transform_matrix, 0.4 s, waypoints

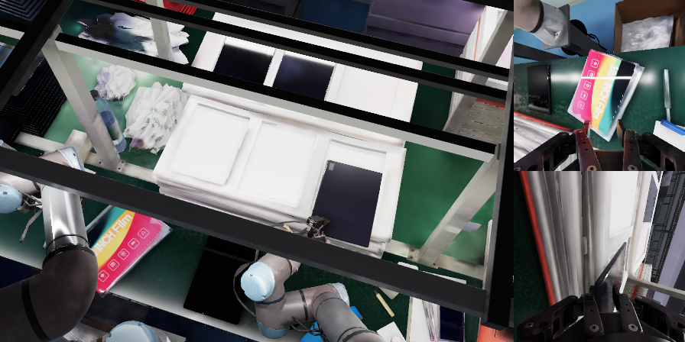R 439 -93 203, 79 -37 -49, 53 0 85, 31. L 305 581 183, 8 -42 -90, 0 91 -42, 47. Camera -91 -73 1493, 44 14 -89, 30 -95 0
right matrix: 0.314 0.526 0.790 0.439 0.928 0.005 -0.372 -0.093 -0.200 0.851 -0.487 0.203; gripper: 0.031
left matrix: -0.996 0.001 0.084 0.305 -0.034 0.908 -0.419 0.581 -0.076 -0.420 -0.904 0.183; gripper: 0.047

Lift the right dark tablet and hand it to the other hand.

right matrix: 0.315 0.527 0.790 0.455 0.928 0.004 -0.373 -0.094 -0.200 0.850 -0.487 0.262; gripper: 0.002
left gripper: 0.046
